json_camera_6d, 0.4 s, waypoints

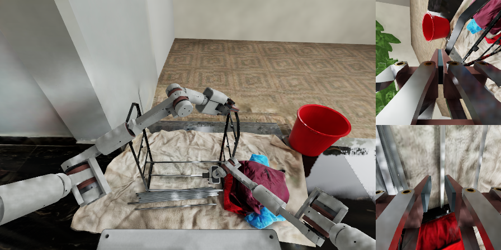R 127 310 1065, -5 34 94, 0 -94 34, 21. L 192 -64 726, 74 10 67, -49 77 42, 0. Base. Camera 1029, 0 -71 -71
{"right": {"position": [0.127, 0.310, 1.065], "rotation": [-0.999, -0.019, -0.051, 0.000, -0.940, 0.341], "gripper": 0.021}, "left": {"position": [0.192, -0.064, 0.726], "rotation": [0.474, 0.631, -0.615, -0.485, 0.769, 0.416], "gripper": 0.000}, "base": [0.000, 0.000, 0.000]}

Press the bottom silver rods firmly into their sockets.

{"right": {"position": [0.127, 0.313, 1.044], "rotation": [-0.999, -0.015, -0.032, 0.001, -0.921, 0.389], "gripper": 0.022}, "left": {"position": [0.188, -0.060, 0.728], "rotation": [0.469, 0.632, -0.617, -0.509, 0.764, 0.396], "gripper": 0.000}, "base": [0.000, 0.000, 0.000]}
